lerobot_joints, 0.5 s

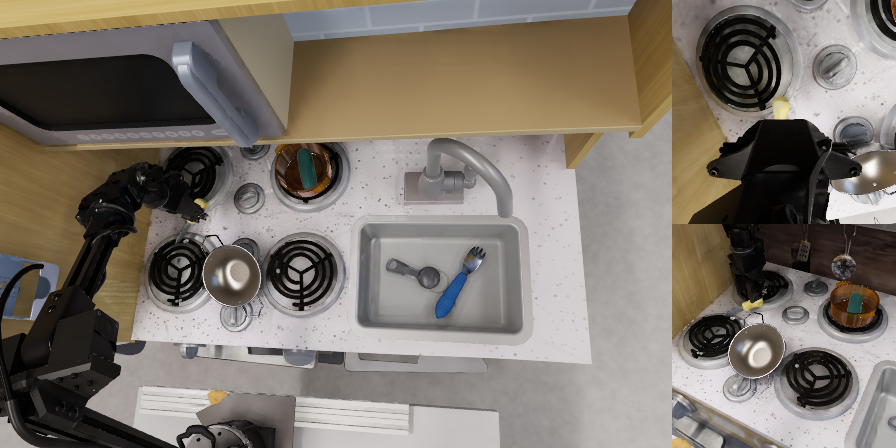R joints 19 23 12 2 49 38, 341 119 131, 9 5 -99, -35 -94 -8, 32. Camera 151 -249 767, 25 19 -95, 6 -98 -18
{"j1.pos": 19.1, "j2.pos": 22.5, "j3.pos": 12.4, "j4.pos": 2.4, "j5.pos": 49.0, "j6.pos": 37.6, "grip.pos": 57}

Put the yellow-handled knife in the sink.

{"j1.pos": 20.4, "j2.pos": 24.5, "j3.pos": 11.9, "j4.pos": 1.1, "j5.pos": 48.4, "j6.pos": 41.1, "grip.pos": 62}
